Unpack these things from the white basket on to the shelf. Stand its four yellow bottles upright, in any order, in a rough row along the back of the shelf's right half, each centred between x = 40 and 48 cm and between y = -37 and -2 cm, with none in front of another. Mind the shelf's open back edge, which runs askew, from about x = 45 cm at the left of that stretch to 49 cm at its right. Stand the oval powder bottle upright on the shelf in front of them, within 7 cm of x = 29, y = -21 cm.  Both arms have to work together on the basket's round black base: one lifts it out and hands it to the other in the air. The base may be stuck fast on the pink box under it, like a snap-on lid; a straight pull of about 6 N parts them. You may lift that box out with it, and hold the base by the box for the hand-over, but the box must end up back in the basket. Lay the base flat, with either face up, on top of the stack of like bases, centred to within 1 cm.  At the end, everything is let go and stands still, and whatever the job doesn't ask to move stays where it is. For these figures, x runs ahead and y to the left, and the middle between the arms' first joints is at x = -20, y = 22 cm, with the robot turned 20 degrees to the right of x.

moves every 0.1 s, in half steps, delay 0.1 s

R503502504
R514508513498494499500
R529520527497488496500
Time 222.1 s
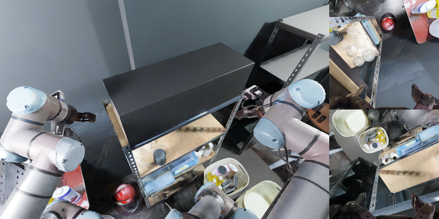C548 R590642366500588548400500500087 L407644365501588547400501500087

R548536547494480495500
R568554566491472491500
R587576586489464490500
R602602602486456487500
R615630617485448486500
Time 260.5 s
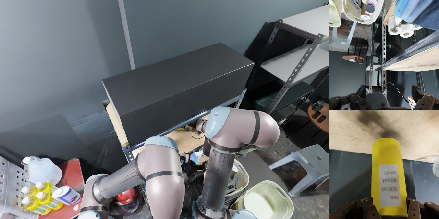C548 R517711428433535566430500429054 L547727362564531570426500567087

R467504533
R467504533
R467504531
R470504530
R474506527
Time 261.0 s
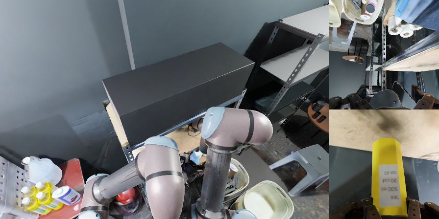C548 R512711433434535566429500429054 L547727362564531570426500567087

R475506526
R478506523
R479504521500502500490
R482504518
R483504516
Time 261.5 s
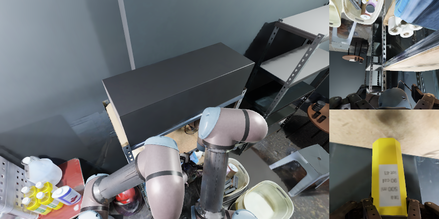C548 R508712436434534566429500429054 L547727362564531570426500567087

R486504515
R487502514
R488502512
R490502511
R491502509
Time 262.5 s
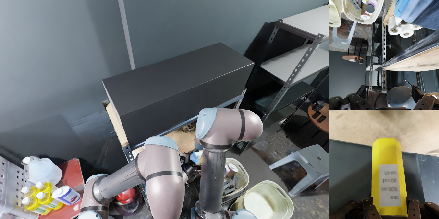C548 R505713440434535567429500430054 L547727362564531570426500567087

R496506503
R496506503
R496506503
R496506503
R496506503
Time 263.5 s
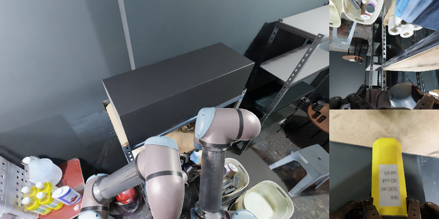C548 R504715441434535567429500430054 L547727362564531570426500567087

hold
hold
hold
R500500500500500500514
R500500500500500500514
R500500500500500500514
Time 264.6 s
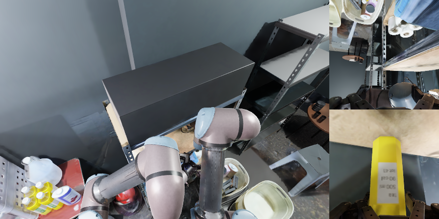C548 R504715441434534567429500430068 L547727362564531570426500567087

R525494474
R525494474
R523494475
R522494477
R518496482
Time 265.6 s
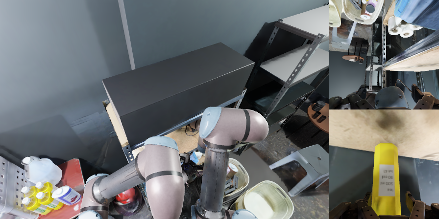C548 R510713434434535567429500430068 L547727362564531570426500567087

R513482486
R508490493
R504494495
R504496497
hold
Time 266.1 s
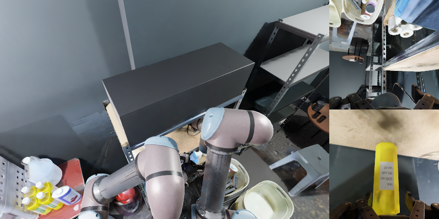C548 R512710432434535567429500430068 L547727362564531570426500567087

hold
hold
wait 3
R511504501498502499500
R540512499496506494500
R587524495493510488500
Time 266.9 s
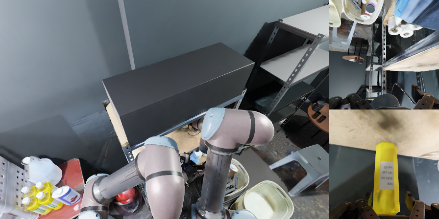C548 R513710432435536567429500430068 L547727362564531570426500567087

R640538485489514481500
R689552466484518477500
R724566443480522473500
R745576413474524470500
R692562423480518477500
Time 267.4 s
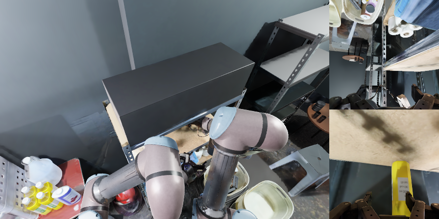C548 R534716429444546569424503436068 L547727362564531570426500567087

R690568400476516480500
R680572378476516482500
R676578354472514484500
R661580335473514487500
R634576331474512490500
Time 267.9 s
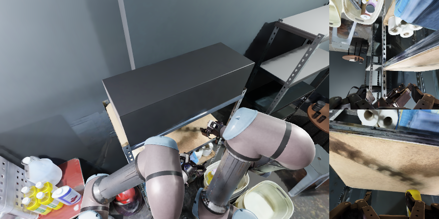C548 R564726413456560567418504442068 L547727362564531570426500567087

R600568342478510494500
R571556365481506498500
R544542399487504500500
R525528434491502500500
R512516461
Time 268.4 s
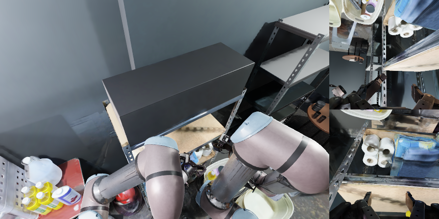C548 R579736391461569561416501446068 L547727362564531570426500567087

R507508481
R503504490
R502502496
hold
hold
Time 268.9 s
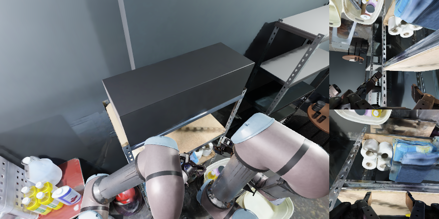C548 R581737388461570560416500446068 L547727362564531570426500567087

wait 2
R504504502
R512514508498498499500
R527532517497496496500
R543556530495492493500
R559584539492488489500
R572614550489484486500
R581646554487482485500
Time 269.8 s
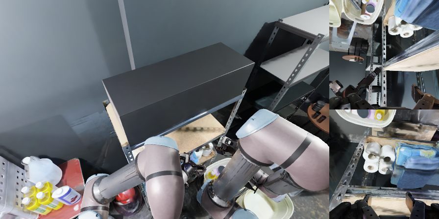C548 R585743390462572558417501444068 L547727362564531570426500567087

R586678557484478482500
R584710556483476481500
R579742549483474481500
R556694536485478484500
R548714525485476484500
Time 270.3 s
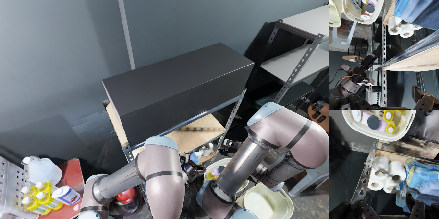C548 R598770398463580547424503435068 L547727362564531570426500567087

R537734515485476484500
R530764503484472483500
R519716498486478487500
R509730486486476487500
R497736474486476487500
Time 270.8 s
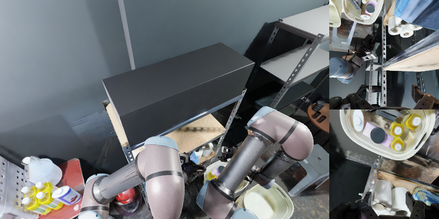C548 R604804401464586536433503426068 L547727362564531570426500567087

R488750461485474486500
R488698465487480490500
R480696457487480490500
R476682453489480490500
R471674449490480493500
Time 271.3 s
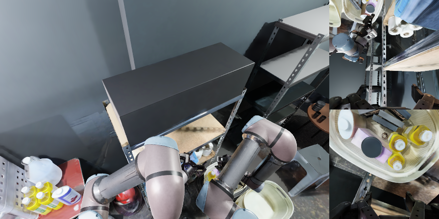C548 R603836396466590526442502419068 L547727362564531570426500567087

R470654450492482494500
R475618459494486495500
R482578474495492496500
R488546483
R493526492
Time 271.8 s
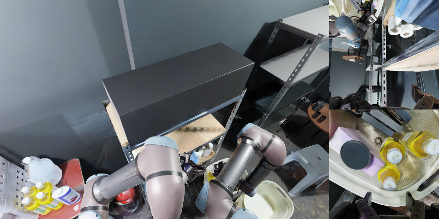C548 R600857390467593519449500414068 L547727362564531570426500567087

R495514496
R496508498
R498504499
hold
hold
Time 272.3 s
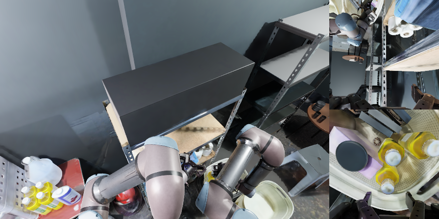C548 R599859389468593519449500414068 L547727362564531570426500567087

hold
hold
R499510502500500500484
R498522504500500500484
R499522502500500500484
R499530502
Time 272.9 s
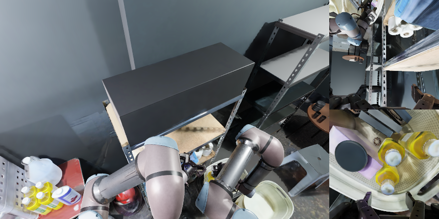C548 R599860389468593519449500414063 L547727362564531570426500567087

R500532500500500500495
R500534500
R500534500
R500534500
R500526500
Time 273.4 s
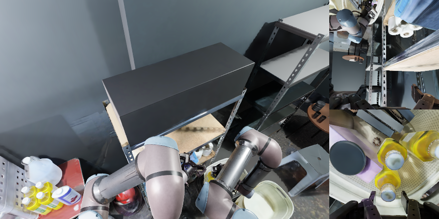C548 R599865389468593519449500414052 L547727362564531570426500567087

R500524500
R500522500
R500518500
R500512500500500500460
R500508500500500500460
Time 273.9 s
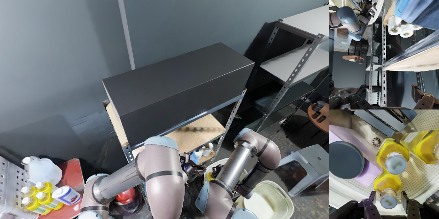C548 R599869389468593519449500414052 L547727362564531570426500567087

R500504500500500500460
hold
R500500500500500500460
R500500500499500502467
R500500500499500502467
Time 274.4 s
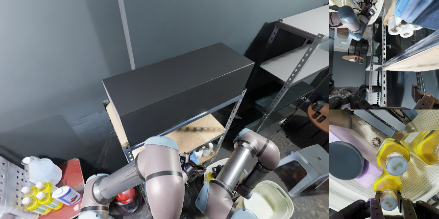C548 R599869389468593519449500414033 L547727362564531570426500567087

R498500499499500502467
R498488499
R498476499
R500464500
R500454500
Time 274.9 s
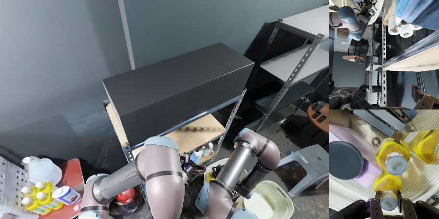C548 R599869389467593518449499414033 L547727362564531570426500567087

R503458504
R504470502
R504480502
R504488502
R503492504
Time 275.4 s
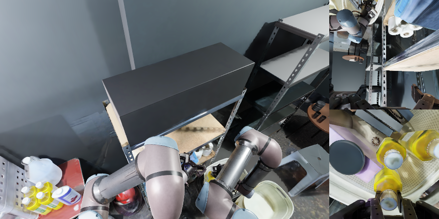C548 R598864389467593518449499414033 L547727362564531570426500567087

R503492504
R503494504
R502496501
hold
hold
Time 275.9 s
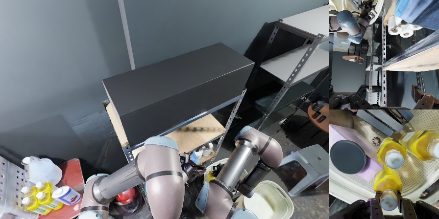C548 R599863389467593518449499414033 L547727362564531570426500567087

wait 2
R500490500
R499460497504502497490
R498414495509502495490
R494360488512506493490
R488308479515508492490
R479264466518508491490
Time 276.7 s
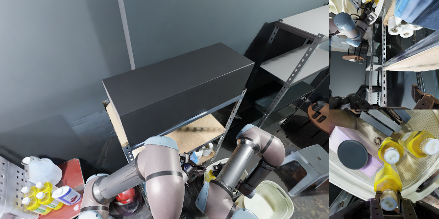C548 R599854388469593521448503414033 L547727362564531570426500567087

R466230451520510490490
R470286457518508491490
R459276447518508491490
R450274438518508491490
R441266430518508491490
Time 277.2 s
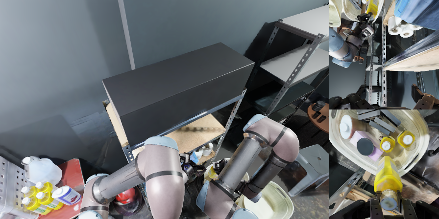C548 R595820383475592531445513417033 L547727362564531570426500567087

R436272425518508491490
R438302430517508493490
R449348445512506493490
R464400463509504495490
R478442476506502496490
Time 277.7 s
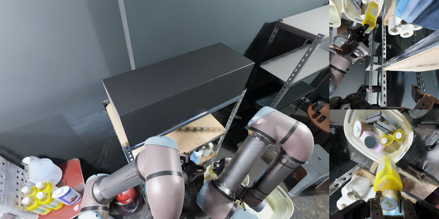C548 R586789373480589540443522421033 L547727362564531570426500567087

R488470488
R494486495
R497494496
hold
hold
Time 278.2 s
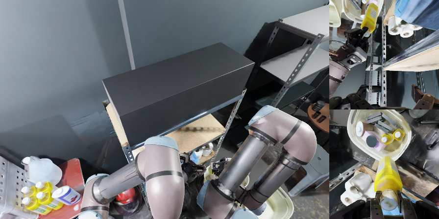C548 R584783370481589542443525422033 L547727362564531570426500567087

hold
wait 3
R499502502
R502502505497498501490
R505502509
R508500515497494501490
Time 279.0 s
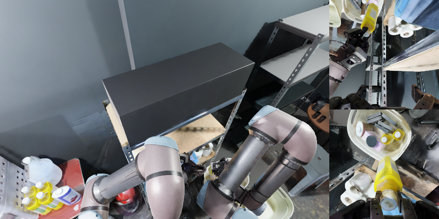C548 R584783370481589542443525422033 L547727362564531570426500567087

R514496522496492500490
R518494528496490500490
R521488534496488500490
R523484540494486499490
R525476545494486499490
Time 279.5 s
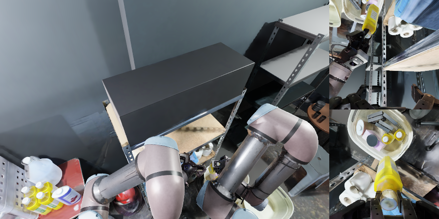C548 R586783374479590539446522419033 L547727362564531570426500567087

R525466550494484499490
R525454554493482501490
R526442557491480500490
R523428558491478500490
R521412559491478500490
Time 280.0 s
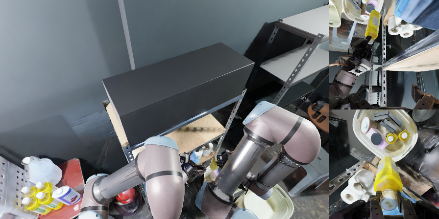C548 R589778381475591533453519414033 L547727362564531570426500567087

R515396556490476502490
R511380552490476502490
R504366546490476502490
R497352539490474502490
R488338530490474502490
